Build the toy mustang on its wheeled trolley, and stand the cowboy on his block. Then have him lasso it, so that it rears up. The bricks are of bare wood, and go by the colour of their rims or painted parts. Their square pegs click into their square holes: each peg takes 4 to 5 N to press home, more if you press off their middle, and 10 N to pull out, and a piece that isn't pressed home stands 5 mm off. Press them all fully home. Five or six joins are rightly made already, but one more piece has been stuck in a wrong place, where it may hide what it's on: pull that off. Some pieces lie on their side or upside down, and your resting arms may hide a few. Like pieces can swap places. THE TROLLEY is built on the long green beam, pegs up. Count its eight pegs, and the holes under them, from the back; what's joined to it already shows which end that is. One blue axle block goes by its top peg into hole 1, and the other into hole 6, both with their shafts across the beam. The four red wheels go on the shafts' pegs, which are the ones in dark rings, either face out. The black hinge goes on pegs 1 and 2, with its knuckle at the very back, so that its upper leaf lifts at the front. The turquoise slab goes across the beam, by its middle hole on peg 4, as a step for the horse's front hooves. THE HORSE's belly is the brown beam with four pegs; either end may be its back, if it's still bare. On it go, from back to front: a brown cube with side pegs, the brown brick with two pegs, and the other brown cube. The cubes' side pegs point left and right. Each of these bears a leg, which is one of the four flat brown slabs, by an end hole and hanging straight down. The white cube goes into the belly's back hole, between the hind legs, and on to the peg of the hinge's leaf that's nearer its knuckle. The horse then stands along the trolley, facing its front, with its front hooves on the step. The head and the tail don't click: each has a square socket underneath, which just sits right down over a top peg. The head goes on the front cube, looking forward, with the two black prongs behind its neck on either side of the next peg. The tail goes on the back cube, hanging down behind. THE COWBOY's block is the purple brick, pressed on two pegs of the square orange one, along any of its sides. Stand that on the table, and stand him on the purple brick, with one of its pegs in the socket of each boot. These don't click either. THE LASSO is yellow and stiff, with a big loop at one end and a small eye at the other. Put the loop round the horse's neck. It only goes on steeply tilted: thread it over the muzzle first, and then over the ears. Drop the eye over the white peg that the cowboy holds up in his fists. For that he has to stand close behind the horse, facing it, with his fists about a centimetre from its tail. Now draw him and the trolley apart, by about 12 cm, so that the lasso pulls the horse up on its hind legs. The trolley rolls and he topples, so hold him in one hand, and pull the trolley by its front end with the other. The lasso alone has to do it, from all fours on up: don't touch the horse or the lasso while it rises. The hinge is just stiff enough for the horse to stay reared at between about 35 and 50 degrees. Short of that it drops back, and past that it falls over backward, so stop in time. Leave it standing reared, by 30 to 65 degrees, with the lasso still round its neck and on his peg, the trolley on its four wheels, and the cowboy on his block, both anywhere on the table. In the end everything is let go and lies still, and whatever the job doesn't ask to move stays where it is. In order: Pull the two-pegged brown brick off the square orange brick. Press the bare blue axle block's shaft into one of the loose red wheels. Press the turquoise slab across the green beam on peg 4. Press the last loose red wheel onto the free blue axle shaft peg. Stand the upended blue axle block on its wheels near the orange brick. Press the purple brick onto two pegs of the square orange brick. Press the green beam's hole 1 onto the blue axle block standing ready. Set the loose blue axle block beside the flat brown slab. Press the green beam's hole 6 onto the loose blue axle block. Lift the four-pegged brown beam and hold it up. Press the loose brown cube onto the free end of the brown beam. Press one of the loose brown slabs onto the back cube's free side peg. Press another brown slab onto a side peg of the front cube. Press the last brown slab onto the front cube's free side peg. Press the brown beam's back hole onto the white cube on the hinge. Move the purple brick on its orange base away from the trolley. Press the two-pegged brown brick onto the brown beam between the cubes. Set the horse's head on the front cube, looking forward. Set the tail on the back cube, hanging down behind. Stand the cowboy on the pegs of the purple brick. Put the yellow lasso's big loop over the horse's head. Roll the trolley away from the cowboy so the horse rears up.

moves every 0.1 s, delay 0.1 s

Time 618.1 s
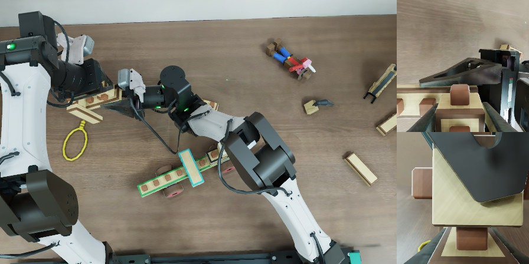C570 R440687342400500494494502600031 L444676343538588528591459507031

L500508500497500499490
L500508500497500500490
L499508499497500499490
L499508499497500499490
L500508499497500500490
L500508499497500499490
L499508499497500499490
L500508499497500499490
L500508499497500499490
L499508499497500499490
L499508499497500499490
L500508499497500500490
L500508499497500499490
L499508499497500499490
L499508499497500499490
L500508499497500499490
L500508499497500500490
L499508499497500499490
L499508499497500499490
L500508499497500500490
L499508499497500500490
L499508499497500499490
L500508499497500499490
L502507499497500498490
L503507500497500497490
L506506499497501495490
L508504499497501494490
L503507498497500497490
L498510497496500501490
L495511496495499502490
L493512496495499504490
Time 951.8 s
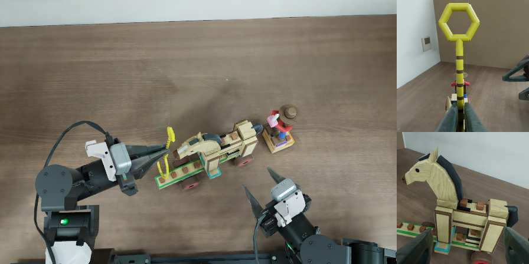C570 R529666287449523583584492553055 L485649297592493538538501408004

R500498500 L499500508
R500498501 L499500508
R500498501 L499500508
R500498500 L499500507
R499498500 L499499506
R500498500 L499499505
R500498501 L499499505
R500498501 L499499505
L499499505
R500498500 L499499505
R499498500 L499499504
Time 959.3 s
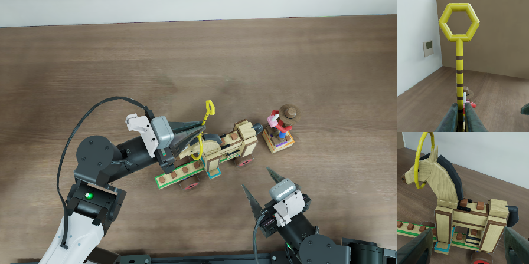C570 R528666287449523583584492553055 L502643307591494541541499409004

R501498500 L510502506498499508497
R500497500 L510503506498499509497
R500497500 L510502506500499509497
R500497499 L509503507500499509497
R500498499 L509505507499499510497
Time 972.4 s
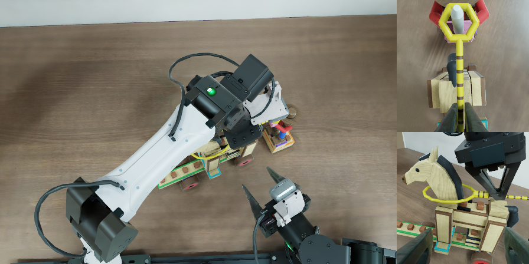C570 R528666287449523583584492553055 L526675317537592515536501407004

R500498500 L499506500
R500498499 L498505500
R500498499 L499505500499499501523
R500498500 L499505500499499501523
R501498500 L499505500499499501515
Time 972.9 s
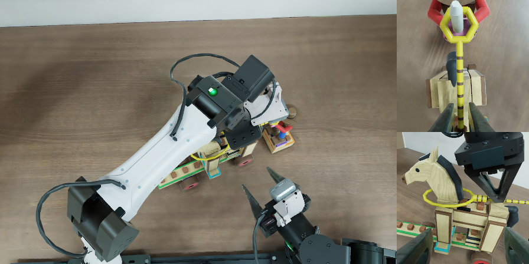C570 R528666287449523583584492553055 L526675317536592515536501407018

R500498500 L499505500
R500498499 L499505500
R500498499 L499504500
R500498500 L499504500
R501498500 L499504500
R500498500 L499504499
R500498500 L499504500
R500498499 L499504500
R500498499 L499504500
R500498500 L499504499
R501498500 L499504499
R500498500 L499504499
R500498499 L499504499
R500498499 L499504499
R500498500 L499504499
R501498500 L499504499
R500498500 L499503499
R500498499 L499503499
R500498499 L499503500
R500498500 L499503499
R501498500 L499503499
R500498500 L499503499
R500498500 L499503499
R500498499 L499503499
R500498499 L499503499
R500498500 L499503500
R501498500
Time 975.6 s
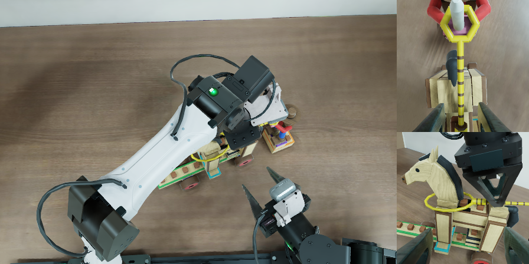C570 R528666287449523583584492553055 L526676317536592515536501407025

R500498500
R500498500
R500498499
R503493503499498499488 L496486499501500499500
R507487508498496498488 L493471498502500498500
R505488506498495498494 L494471499503500498500
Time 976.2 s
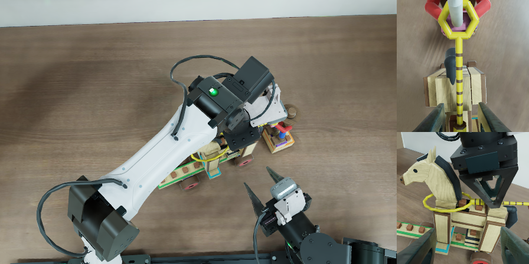C570 R531664289452524585586493551044 L524676315533594512536499407025

R499488501498490497500 L496457503506500495500
R497490499498487495500 L492451500506500494500
R497491499499489496500 L494456502506500494500
R494492497499487497500 L490455499506501495500
R494495497498487496500 L483452495505501496500
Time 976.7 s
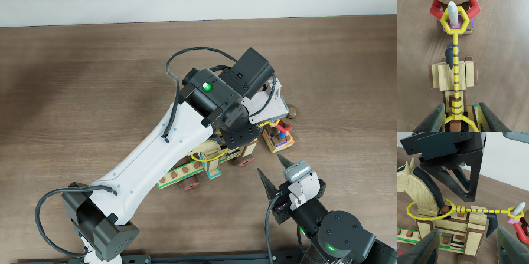C570 R534660292451526583585493553044 L523667314534593514537500407025

R497493499498488496500 L481448494505501495500
R495493498498487496500 L474453493505501495528
R495495498498486495500 L468460490505501494528
R494497498498486495500 L466464487505502494513
R495497498498485496500 L461468486504503492500
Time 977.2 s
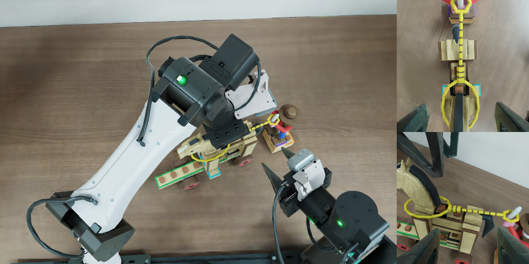C570 R537659296448533578581491558044 L512655312534593516539502408053

R497497499499485496500 L457476487503504492500
R497496499499485496500 L457483489501504493500
R497496500498483496500 L459486488502505492500
R500495503498482496500 L461487485503505491500
R501494505499481496500 L462487484504505490500
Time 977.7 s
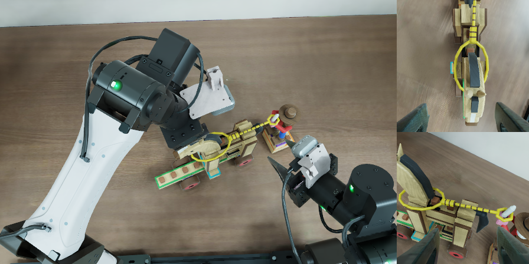C570 R540660300445541572576491564044 L495652310538591516541500409053

R500493505500480496500 L464487481506506489500
R500491505501479496500 L465489479507506488500
R502490507502480496500 L467490478508506488500
R504490509503481496500 L471490475511506488500
R505490510504481495500 L473491472513506488500
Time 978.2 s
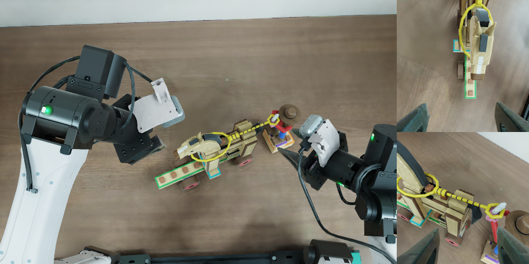C570 R545661305437552558566495575044 L477652304545587520543498410053

R506489511504482495500 L475492470514506488500
R509489515504481494500 L480502475515505489500
R512489518503480494500 L485513479516505490500
R510490517505483494500 L492514484513506491500
R511494518506483494500 L499519492508506494500
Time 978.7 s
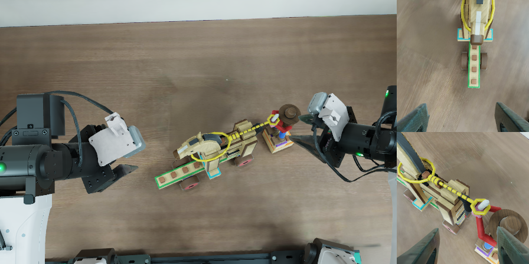C570 R551661313432562539551501586044 L465658295552579531545505411053

R512494516504483494500 L504523501506506496500
R516497520502483493500 L504530503502505497500
R513510521502483492500 L504532501500503498500
R508519521502484492500 L504533500500503498500
R505524518500485492500 L504533498499502498500
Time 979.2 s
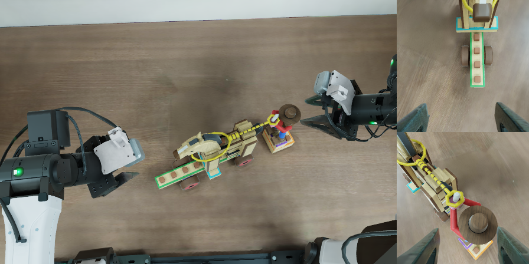C570 R557662323430567524534501594044 L464673297554578531543506410053

R502516510500489495500 L504534495499502499500
R498506502501492497500 L504534494499502500500
R496497497502495499500 L504534493499502500500
R495495497502496500500 L503534491499501500500
R495496496501497500500 L503534490498501501500
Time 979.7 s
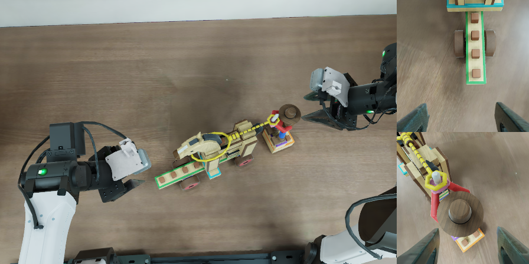C570 R559668327432572518526500597044 L464690296554580527542502409053

R495496496 L504530489
R495496496 L503520493
R495495496 L506515496500500500500
R494495496 L509511499
R496496498 L510511499
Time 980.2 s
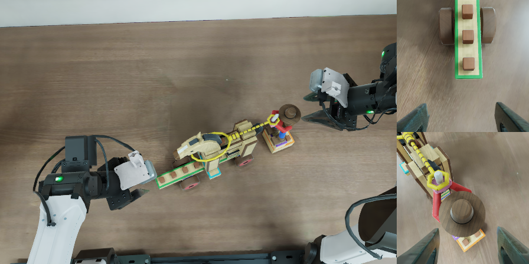C570 R559668327433572517525501597044 L465703293553581524540501409053

R496496498 L508510498
R497496498 L506508499
R496496498 L506506499
R497496498 L506505499
R497496498 L505505499499500499500
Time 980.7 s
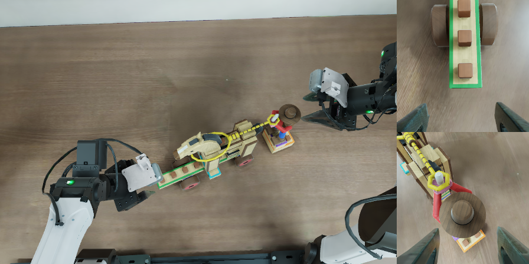C570 R558668327433572517524500597044 L468708293553581524541501409053

R497496498 L505505499
R497496498 L505504499
R497496498 L504501499
R497496498 L502499500
R496496498 L502498500
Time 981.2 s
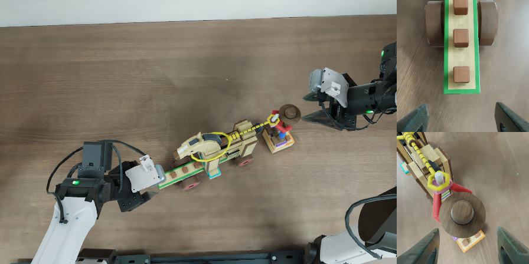C570 R558668327433572517524500597044 L469710293552582523541500409053

R497497498 L502497500
R497497499 L502497500
R498497499 L502497500
R498497499 L502497500
R498497499 L502497500
R498497499 L502497500
R498497499 L502497500
R498498499 L502497500
R498498499 L502497500
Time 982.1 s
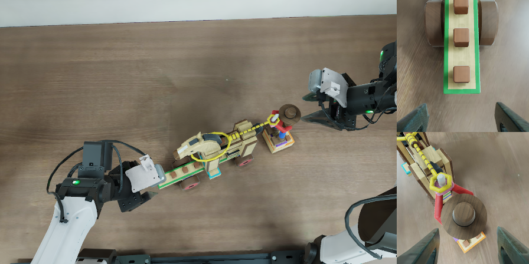C570 R558668326432572516523500597044 L469710293552582523541500409053

R499498499 L502497500
R499498499 L501498500
R499498499
R499498499
R499498499
R499498499
R499498499
R499498499
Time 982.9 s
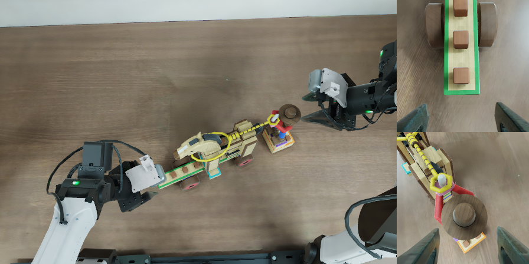C570 R558668326432572516523500597044 L469710293553582524541500409053

R499498499
hold
hold
hold
hold
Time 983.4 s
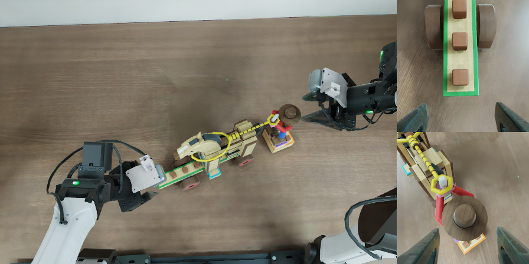C570 R558667326432572516523500597044 L470710293553581524541500409053

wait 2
R495505501 L505503502
R491510502 L510507504
R491510500 L509507503
R491513499496501501500 L507510501496498501500
R492513500496502501500 L506510502496498501500
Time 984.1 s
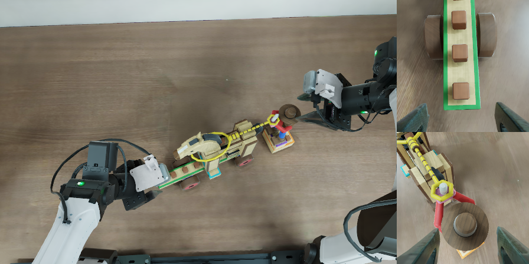C570 R555668327432571517521498598044 L473710294555580525539502408053

R492513500496502501500 L505510502497498502500
R493512499496502501500 L504510501497497502500
R494511499497502501500 L504510502497497502500
R494511500497502501500 L503510502497497503500
R494511499497502501500 L503510502497498503500
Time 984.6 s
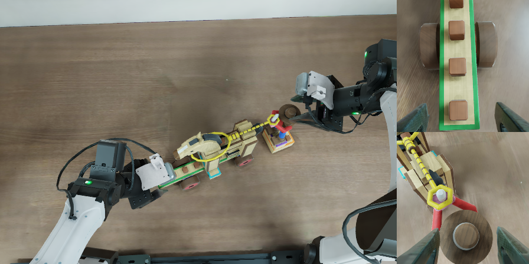C570 R552671327432571516521498598044 L476712295556579524539501408053

R494511499496502501500 L502510502498498503500
R496509499496502501500 L500509502498498503500
R497507499497502501500 L498508500498498503500
R499507499497502501500 L498506501498498503500
R499507499497501501500 L498506501498498503500
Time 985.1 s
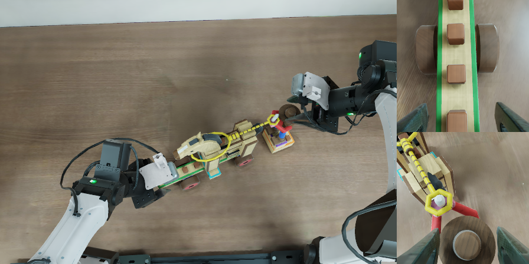C570 R551672327432571516521499598044 L477713296556580524540500408053

R499506499 L498505501499498503500
R499506499 L498505501499499503500
R500507499 L498505501499499503500
R500507499 L498504501499499503500
R500507499 L498504501499499503500
R500507499 L498504502499499503500
R500507499 L498504502499499503500
R500506499 L497504502499499503500
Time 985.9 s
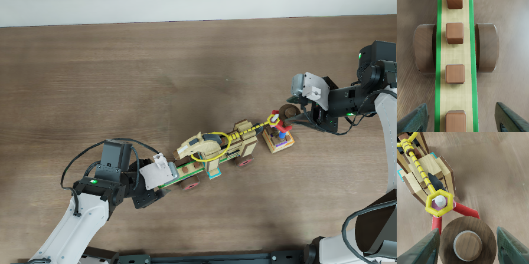C570 R551673327431571516521499598044 L477714296555580524540499408053

R500505500 L497504501499499503500
R500503501 L498504502
R500503501 L498504502499499503500
R500503501 L497504502499499503500
R500503501 L497504502
R500503501 L498504502
R500503501 L498504502499499502500
R500503501 L497504502499499503500
R500503501 L498504502499499503500
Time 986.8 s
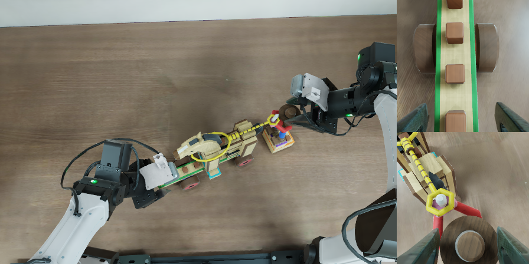C570 R551673327431571515522500598044 L477714296555580524540499408053

R500502500 L498504502
R500502500 L498504502499499502500
R500502500 L498504502
L498504502
L498504502
L498504502
L498503502
L498501502
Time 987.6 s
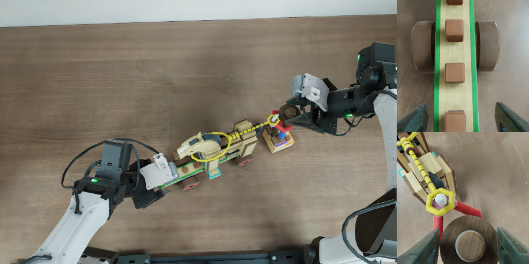C570 R550673327431571515522501598044 L477715295555580523540499408053

hold
hold
hold
hold
R500502502
R500502503 L500499502
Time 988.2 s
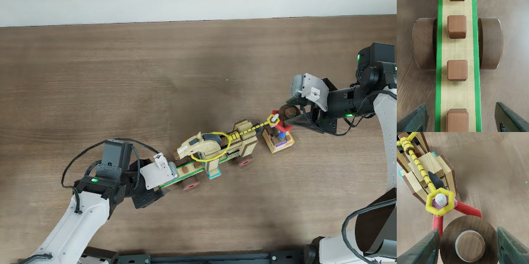C570 R550674327431571515522501598044 L476715296554581523541499409053

R500502502 L500499502
R500500502 L500499502
L500498502
L500498502
R501499501501500499460 L500498502501500500460
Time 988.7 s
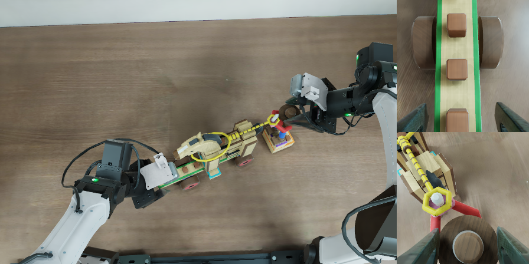C570 R550674327431571515522501598044 L476715296554581523541499409053

R501499501501500499460 L500498502501500500460
R501499501501500499476 L500498502501500500468
R501499501501500499476 L500498502501500500470
R501499501501500499476 L500498502501500500470
L500498502501500500470
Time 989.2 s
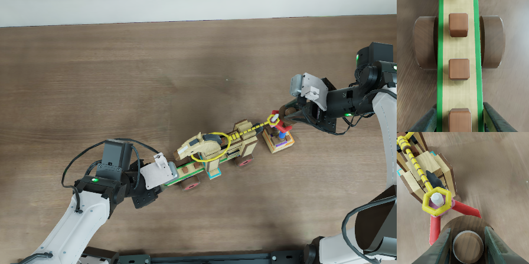C570 R550674327431571515522501598024 L476715296553581523541499409031

L500498502
L500498502
L500498502
L500498502
L500498502
L500498502
L500498502
L500498501
L500498501
L500498502
L500498501
L500498501
L500498502
L500498502
L500498501
L500498501
L500498502
L500498501
L500498501
L500498501
L500498501
L500498501
L500498501
L500498501
L500498501
L498498500
L496499498
L495499497
L494500496
L493500496
L494501497
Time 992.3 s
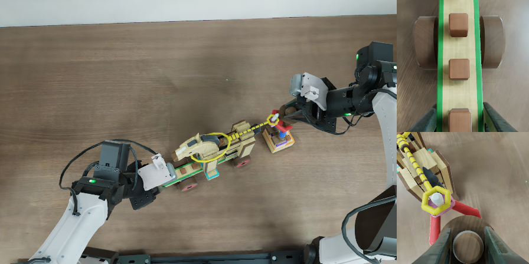C570 R551674328431571515522501598024 L475715295553582523541499409031

L494501496
L493501496
L494502495
L494502495
L494502494
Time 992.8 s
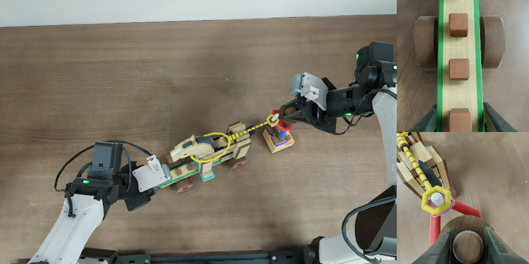C570 R551674328431571515522501598024 L472714294552582523541500409031

L495502494
L495503494
L494503493
L495503493
L495503492
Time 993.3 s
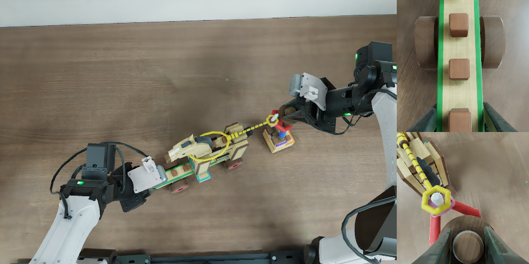C570 R550674327432572515522501598024 L469714294552582524541501409031

L495503492
L495504492
L495504492
L494504491
L495504491
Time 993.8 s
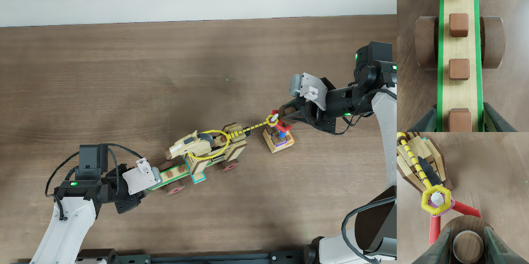C570 R550674327432572515522501598024 L466714293551582524541501409031

L495504490
L495504490
L496504490
L496504491
L496504491
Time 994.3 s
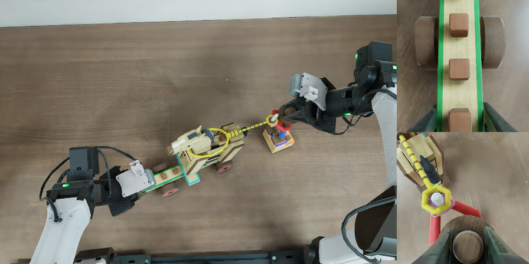C570 R550674327432572515522501598024 L462714291551582524542501409031

L497504491
L497504491
L496504491
L496504491
L496503492
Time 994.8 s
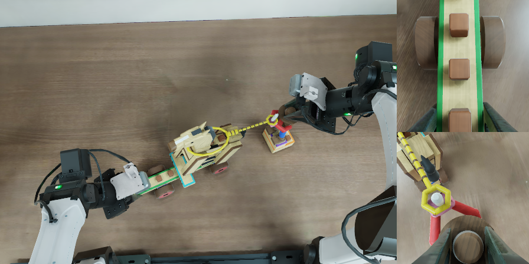C570 R550674327432572515522501598024 L459714290552582524542500409031

L497503492499502498490
L497503493
L496503493
L495503493500503498490
L496503494500503499490
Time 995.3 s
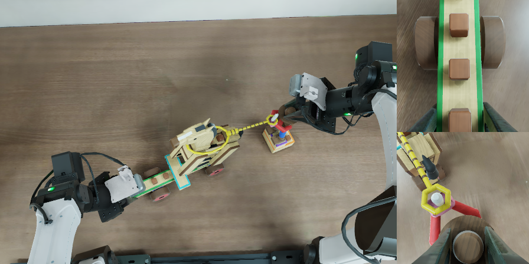C570 R550674327432572515522501598024 L457714288552582524543499410031

L496503494500503499490
L495503494500503499490
L495503495501503499490
L495503496501503499490
L495502495500503499490
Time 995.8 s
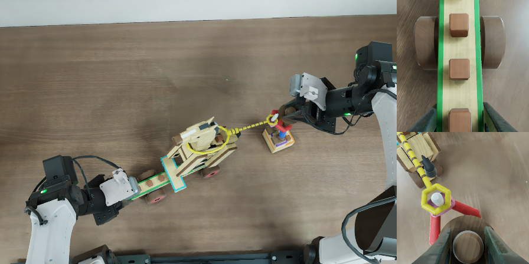C570 R550674327432572515522501598024 L454714286552582525543500410031

L497502496500503499490
L497502497500503499490
L497502497500503499490
L498502498500503499490
L500502498501503499490
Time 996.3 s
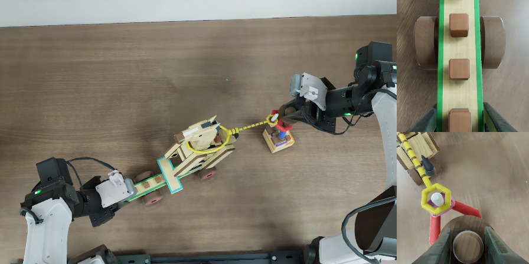C570 R550674327432572515522501598024 L452714285552582525543500410031

L501502499501503499490
L502502498500503499490
L502502498500503499490
L502502498500503499490
L502502498
L502502498500503499490
L502502498
L502502498
L502502498
L502502498
L502502498
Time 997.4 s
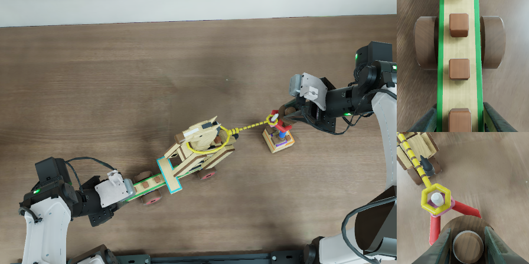C570 R550674327432572515522501598024 L452714286552582524543500410031

L502502498
L502502498
L502501498
L502501498
L502501497
L502501498
L502501498
L502501497
L502501497
L502501498
L502501498
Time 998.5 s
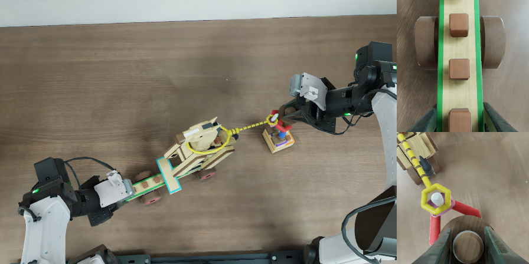C570 R550674327432572515522501598024 L451715286552582525542501409031

L502501498
L501502497
L499502496
L497502495
L496502494
L497502494
L497502495
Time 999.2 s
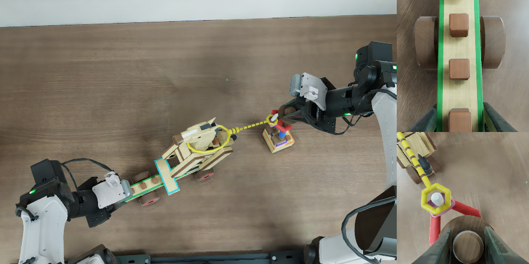C570 R550674327432571515522501598024 L450715285553581525542500409031

L497501496
L498501496
L499501496
L500501497
L501501497
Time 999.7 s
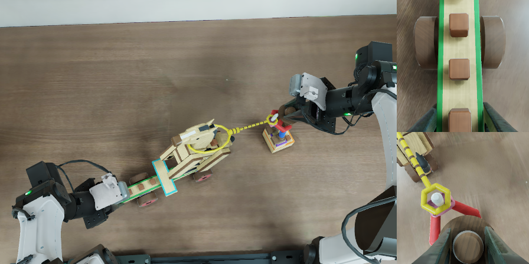C570 R550674327432571515522501598024 L449715285553581525542501409031

L501501497
L501501497
L501501497
L501501497
L501501497
L501501497
L501501497
L501501497
L501501498
hold
